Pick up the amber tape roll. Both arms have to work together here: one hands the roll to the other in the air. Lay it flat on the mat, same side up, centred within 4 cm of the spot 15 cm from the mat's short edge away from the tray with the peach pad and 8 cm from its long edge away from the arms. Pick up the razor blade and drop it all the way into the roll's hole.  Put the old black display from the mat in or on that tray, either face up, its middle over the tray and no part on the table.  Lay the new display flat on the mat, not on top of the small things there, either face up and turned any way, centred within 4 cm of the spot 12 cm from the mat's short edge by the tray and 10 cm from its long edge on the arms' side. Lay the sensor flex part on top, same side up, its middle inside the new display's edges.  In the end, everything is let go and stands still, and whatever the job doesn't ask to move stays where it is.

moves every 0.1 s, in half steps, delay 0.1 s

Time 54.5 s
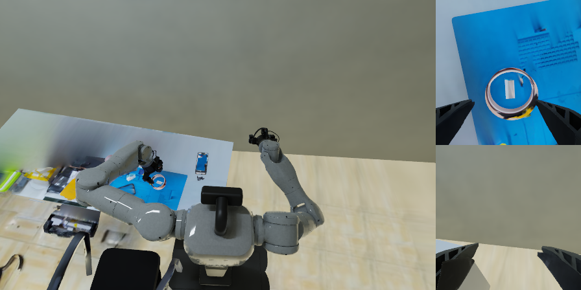C557 R564760438498557582600500503079e601741318 L419798391512599496458502409078e392691330

L595500601519576517500e563502593
L629502600521586517500e577506598
L656506588519590515500e589512595
L675508567515586511500e596518585
L676510547512580509500e597524571
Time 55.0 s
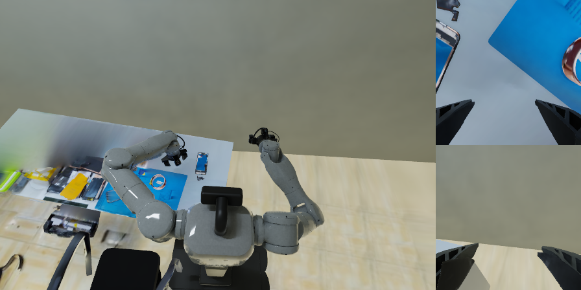C557 R564760438498557582600500503079e601741318 L453799417499599512405503469078e411693353

L661508524508568506500e587524554
L630508508506550504500e568520535
L580504502504530502500e541512520
L532502500502512500500e516504507
L504500502
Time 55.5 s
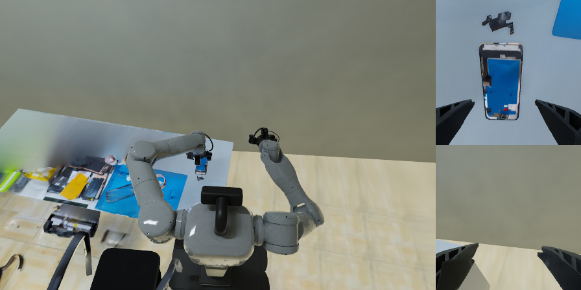C557 R564760438498557582600500503079e601741318 L480800420501599517400500508078e426697363

hold
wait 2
L500512502
L502522504
L502528502
L504524502
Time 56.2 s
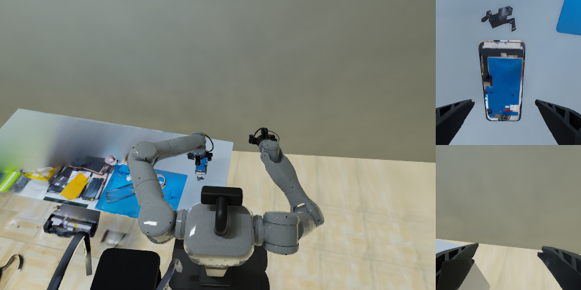C557 R564760438498557582600500503079e601741318 L480803421501598518400500508078e428698363

L504522502500498500500
L504520502
L502516502
L500514502
L500514500
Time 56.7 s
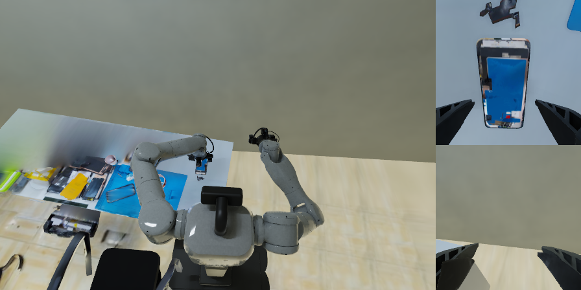C557 R564760438498557582600500503079e601741318 L480807422501598518400500507078e430701364

L502516498
L502514498
L502512500
L500512500
L502512500
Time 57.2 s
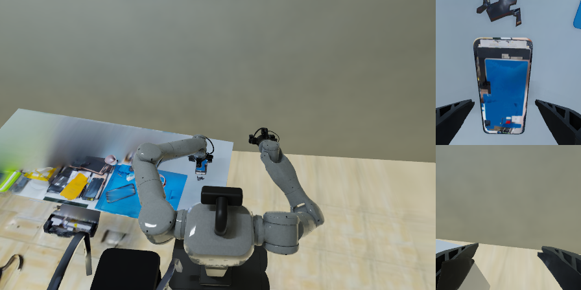C557 R564760438498557582600500503079e601741318 L480810422501598518400500507078e431702364

L500512500
L502510500
L502510498
L502512498
L500512500
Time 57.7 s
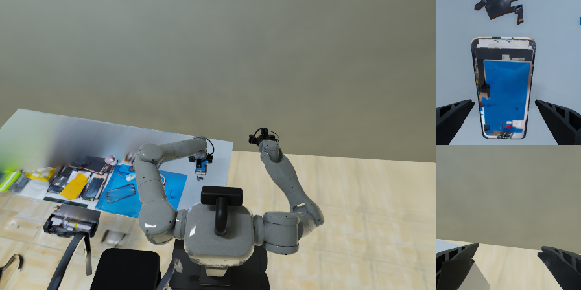C557 R564760438498557582600500503079e601741318 L481812422501598518400500507078e432704364

L500512500
L502510500
L502508498
hold
hold
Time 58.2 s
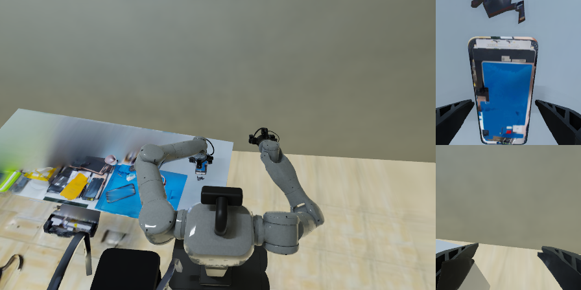C557 R564760438498557582600500503079e601741318 L481814422501598518400500507078e433705364

hold
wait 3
L500502500498498500460
L500502500498498500460
L498502498500500500460
L498502496500500500460
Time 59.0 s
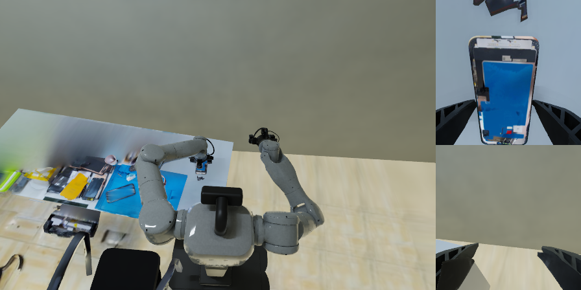C557 R564760438498557582600500503079e601741318 L481814422501598518400500506070e433705364

L498502496500500500460
L498490498
L498478498
L498466500
L500464502
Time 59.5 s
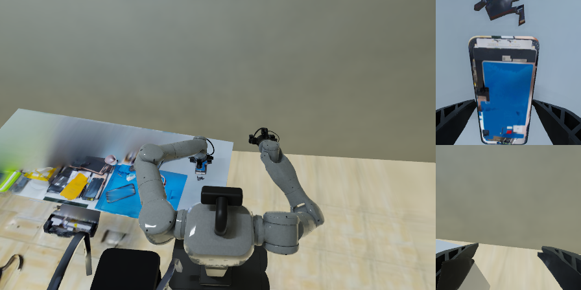C557 R564760438498557582600500503079e601741318 L481811422501598517400500506070e432704364

L502468502
L502468502
L502466502
L502464504
L500464502
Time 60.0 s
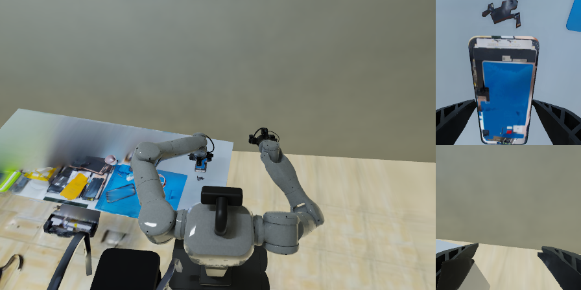C557 R564760438498557582600500503079e601741318 L481805422501598517400500506070e430700364

L500468502
L502480502
L502490502
L500494500
L500496500
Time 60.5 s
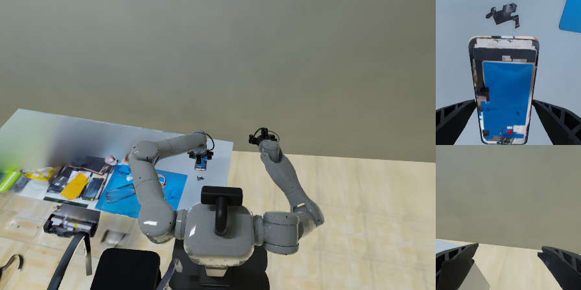C557 R564760438498557582600500503079e601741318 L481801422501598518400500506070e428698364

L500496502
L500496502
L500496502
L500496502
L500496502
L500496502
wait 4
L492500502500496500490e496500498
L472500509500484498490e484500493
L439498517504468494490e467498484
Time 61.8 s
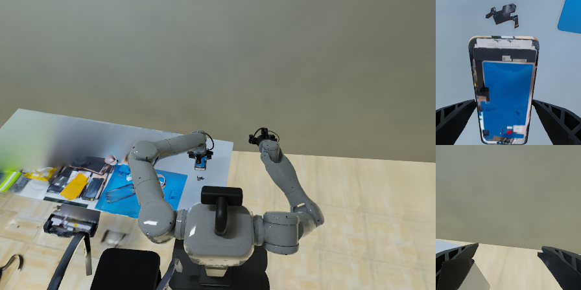C557 R564760438498557582600500503079e601741318 L480800422501598517400501504070e427697363

L405498523506452492490e447498475
L373498520506438492490e436498465
L347498512506426492490e428498454
L324498497504416494490e423498444
L305500478504410494490e421498434
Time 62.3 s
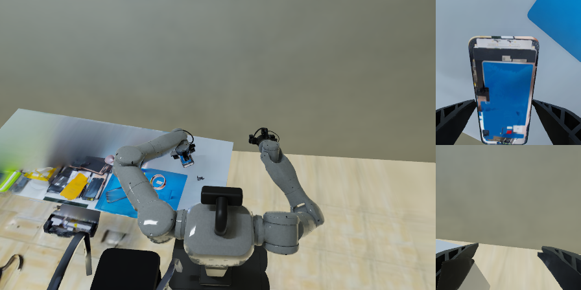C557 R564760438498557582600500503079e601741318 L450799427497597523413509452070e412697354

L298500456504404494490e420496422
L293502426500400496490e424498414
L303504400496400498490e432498409
L320504379494400498490e441498405
L347504364494404496490e451498403
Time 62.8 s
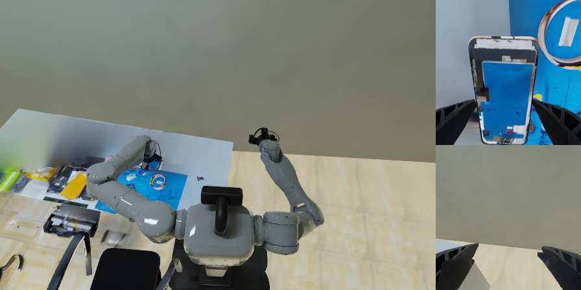C557 R564760438498557582600500503079e601741318 L399799410483598514484511402070e394696334

L373506356492412496490e459498406
L401506359490420496490e470500414
L428504372488430495490e480502425
L451502391490444496490e485500437
L470502420494458496490e490500453
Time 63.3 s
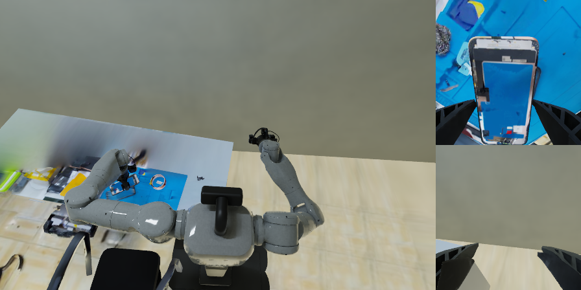C557 R564760438498557582600500503079e601741318 L372800376484598493554503416070e385696313

L484502451496476498490e495498472
L495500482498492500490e498500490
L502500496
hold
hold
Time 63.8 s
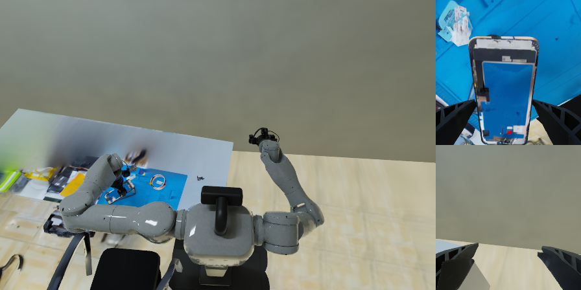C557 R564760438498557582600500503079e601741318 L369800367487599489567500425070e384696307

hold
L500514500
L500526500
L498532496
L496532494
L496532496
L496532496
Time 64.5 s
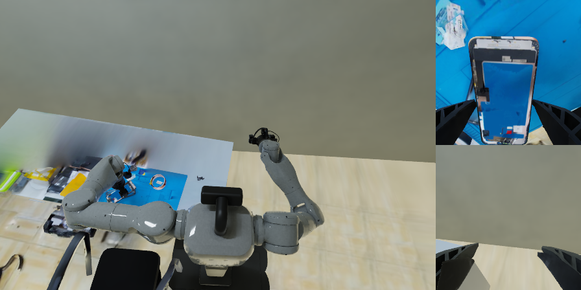C557 R564760438498557582600500503079e601741318 L369806368487599489567500425070e385697310

L498530496
L498528496
L498526496
L496518496
L496510496
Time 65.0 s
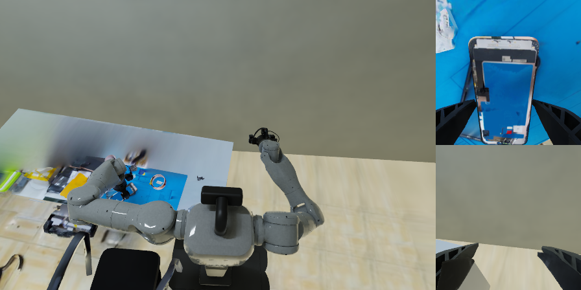C557 R564760438498557582600500503079e601741318 L369812367487599489567500425070e385698314

L498504498500500500514
L498502498500500500509
L498502498500500500508
hold
hold
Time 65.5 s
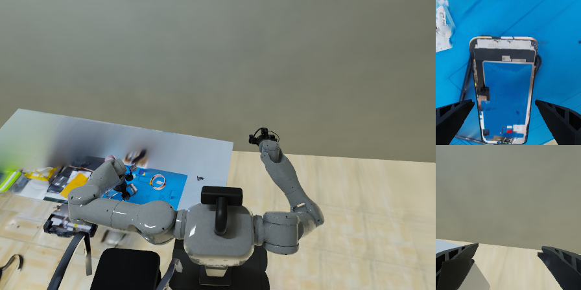C557 R564760438498557582600500503079e601741318 L369813367487599489566500425078e386698314

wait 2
L498490498
L498478498
L502470502
L504468506
L504476506
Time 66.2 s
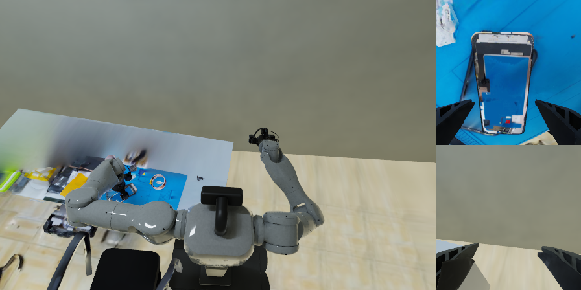C557 R564760438498557582600500503079e601741318 L368809366487598488567500425078e385697311

L502476506500500500468
L502472502500500500468
L502468504502500500480
L504468504
L504474506
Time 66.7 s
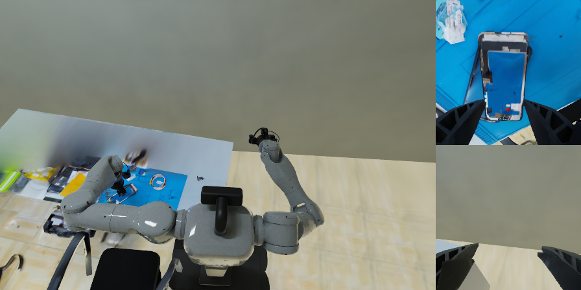C557 R564760438498557582600500503079e601741318 L368802366487598488567500425047e384696308

L502486506
L502496504
hold
hold
L525500523502506498500e501500512
L590506577510520491500e508502542
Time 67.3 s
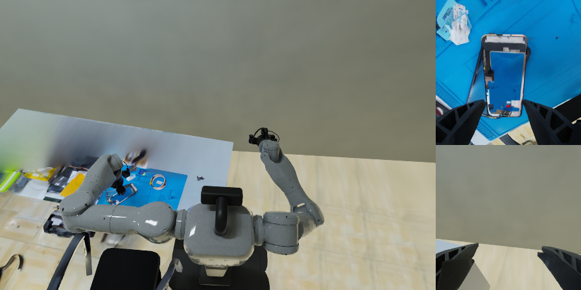C557 R564760438498557582600500503079e601741318 L369800367487599489566500425047e384696308

L688512629521536479500e518508579
L779514646524548469500e531514606
L692510582513534481500e523512571
L720506555511534475500e533518572
L792502540514538465500e548526590
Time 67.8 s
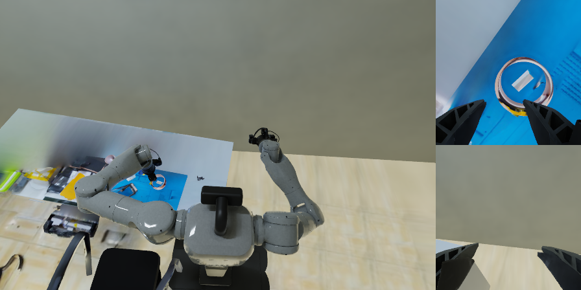C557 R564760438498557582600500503079e601741318 L418803394506600506543503410047e391699327

L735494522509532472500e539520570
L697490488503526476500e539520554
L703486478503522472500e545524556
L686482467501524474500e542522548
L569494481500510490500e517510517
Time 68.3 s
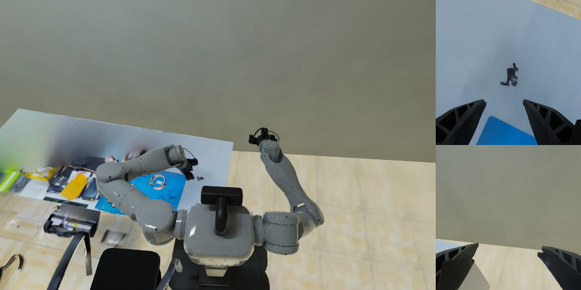C557 R564760438498557582600500503079e601741318 L473800395531595507521501402047e399703341

L514500497
hold
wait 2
L504512500
L504522502
L502526502498498502500
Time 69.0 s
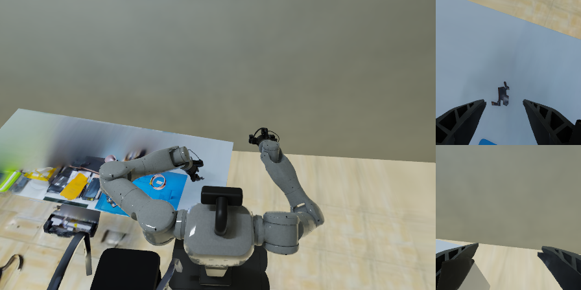C557 R564760438498557582600500503079e601741318 L478801394534594507518500402047e401705343

L500524502
L500520502
L500520502
L500516502
L500514500
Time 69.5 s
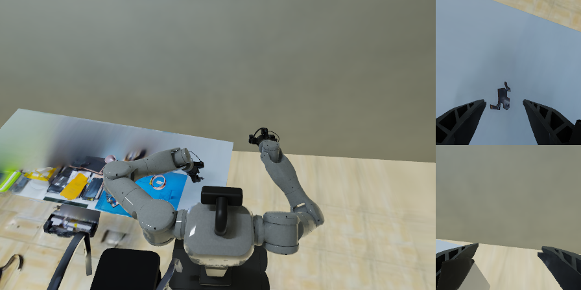C557 R564760438498557582600500503079e601741318 L479806394533594506519500402047e403707345

L500512502
L500514502
L498512502
L498512500
L500512500
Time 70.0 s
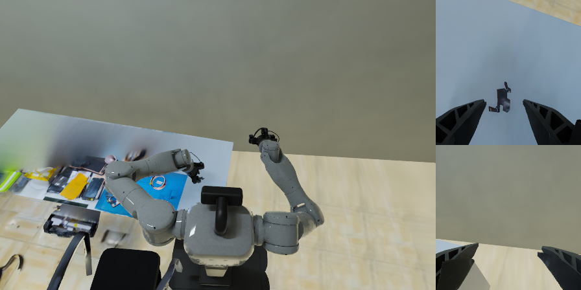C557 R564760438498557582600500503079e601741318 L479809394533594506519500402047e404708345

L500512500
L500510502
L498510502
L498510502
L498512500
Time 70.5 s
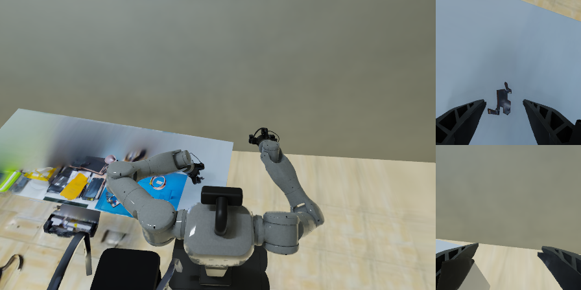C557 R564760438498557582600500503079e601741318 L479812394533594506519500402047e405710346

L500512500
L500512500
L500510502
L498506502
hold
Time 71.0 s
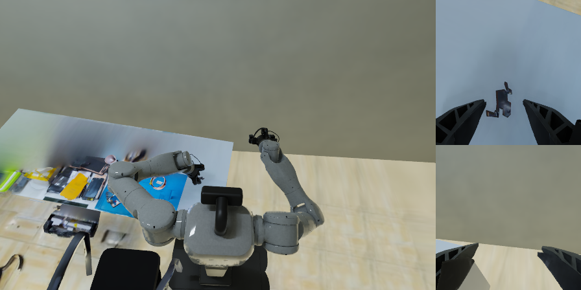C557 R564760438498557582600500503079e601741318 L479814394533594506519500402047e406711346

hold
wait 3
L500502500500498500460
L500502500500498500460
L500500498500500500467
L500500496500500500483
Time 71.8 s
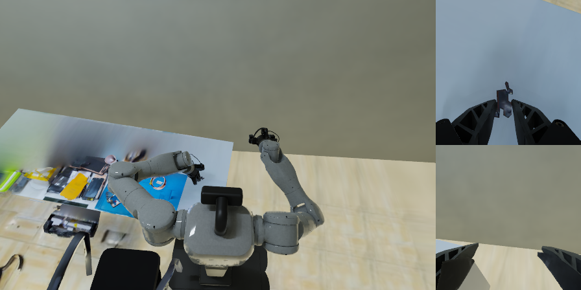C557 R564760438498557582600500503079e601741318 L479814395533594507520500402018e406711346

L500500496498500500483
L500502498498500500483
L498490498
L500476500
L500468500
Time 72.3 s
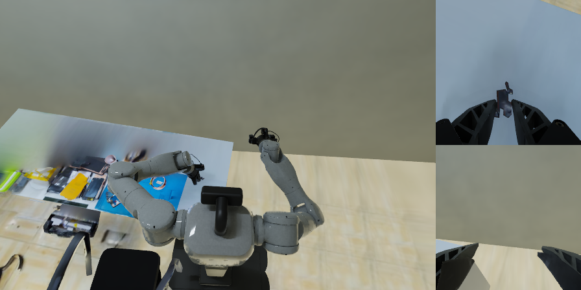C557 R564760438498557582600500503079e601741318 L479813394533594506520500402018e406710346

L502466502
L502468502
L502468502
L502466502
L502466502
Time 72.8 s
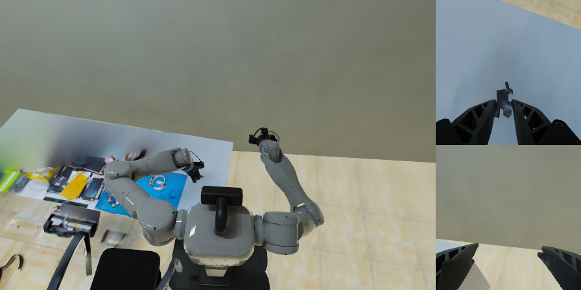C557 R564760438498557582600500503079e601741318 L479806394533594506520499402018e404707345

L502466502
L502468502
L502480502
L502490502
hold
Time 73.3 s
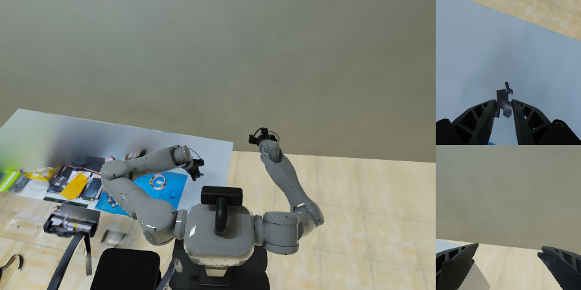C557 R564760438498557582600500503079e601741318 L479800394533594506520500402018e402705344

hold
hold
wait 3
L488500503500496500490e494498494
L453502512500486502490e481494481
L403504523500472504490e466486460
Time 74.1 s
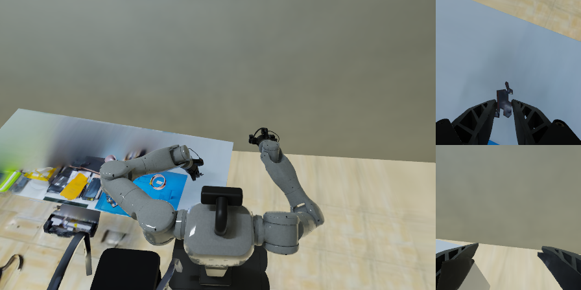C557 R564760438498557582600500503079e601741318 L476800395533594508524500403018e400704340

L355506525500458506490e453480440
L317506521500446506490e446474419
L291502508500438504490e445474403
L272500489502434504490e449474387
L265498464502430504490e458478378
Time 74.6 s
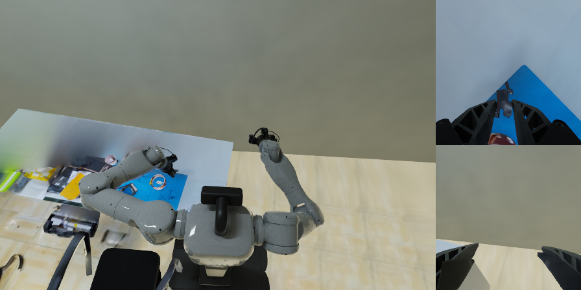C557 R564760438498557582600500503079e601741318 L436800399525595519561500421018e390699324

L275498439502428502490e470482374
L292498420502428500490e482486375
L314500405502432500490e494490382
L347504400502440498490e503498392
L382506408502450496490e508502410
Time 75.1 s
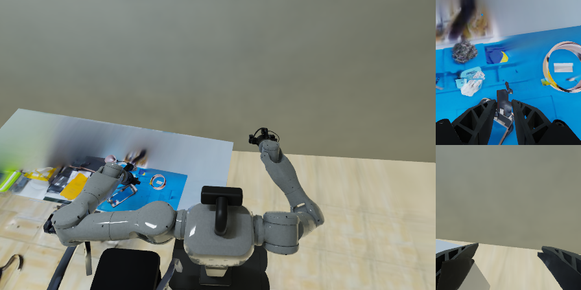C557 R564760438498557582600500503079e601741318 L384799381508595531596501471018e384695294

L413504428502462498490e509502434
L450504453502478500490e508502460
L481502483502492500490e503502484
L496502496
hold
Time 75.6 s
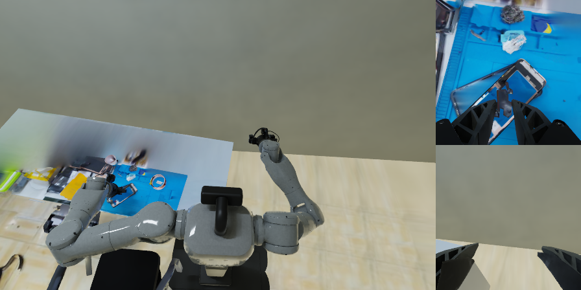C557 R564760438498557582600500503079e601741318 L369800368502594534600500494018e385695281

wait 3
L498512500
L498524500
L500532498
L500532498
L500532498
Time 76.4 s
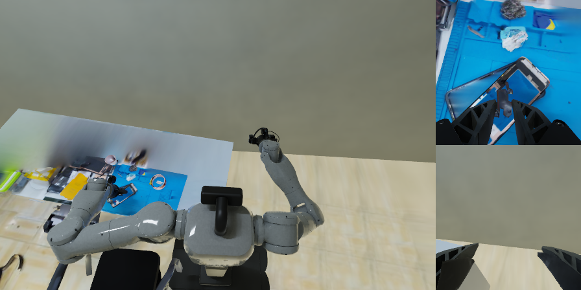C557 R564760438498557582600500503079e601741318 L369804368502594535600500494018e385696284

L500530498
L500520498
L500518498
L500520500
L500518498
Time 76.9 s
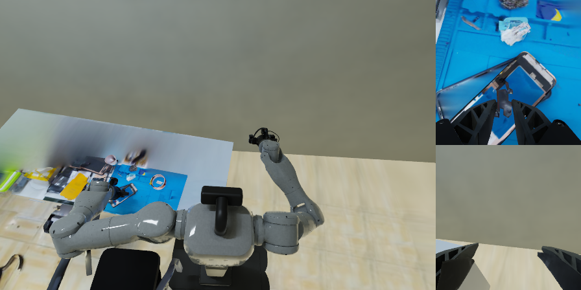C557 R564760438498557582600500503079e601741318 L369810368502594535600500494018e384696288

L498510498
L498504498498500500517
L500502500498500500517
L500502500500500500514
hold
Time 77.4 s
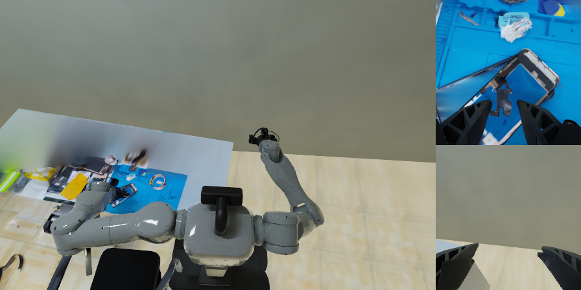C557 R564760438498557582600500503079e601741318 L369812368502594534600500494032e384696289

hold
hold
hold
L498490498
L500476498
L502468502
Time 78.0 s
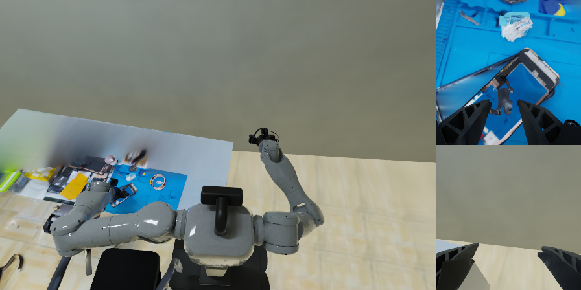C557 R564760438498557582600500503079e601741318 L369811367502594534600500494033e384696288

L504466506
L504468506
L504468506
L502466506
L502470506
